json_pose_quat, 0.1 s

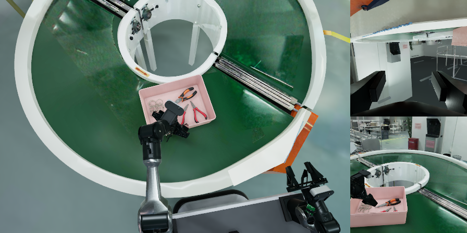R 191 -293 119, 99 4 -16, -3 100 6, 71. L 458 158 155, 32 -45 -84, 72 69 -10, 70. Camera 246 211 996, 27 -5 -96, -18 -98 0
{"right": {"position": [0.191, -0.293, 0.119], "rotation": [0.645, 0.008, 0.763, 0.032], "gripper": 0.071}, "left": {"position": [0.458, 0.158, 0.155], "rotation": [0.241, 0.362, 0.887, -0.156], "gripper": 0.070}}

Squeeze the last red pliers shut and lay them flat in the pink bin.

{"left": {"position": [0.424, 0.174, 0.151], "rotation": [0.210, 0.362, 0.902, -0.101], "gripper": 0.071}}
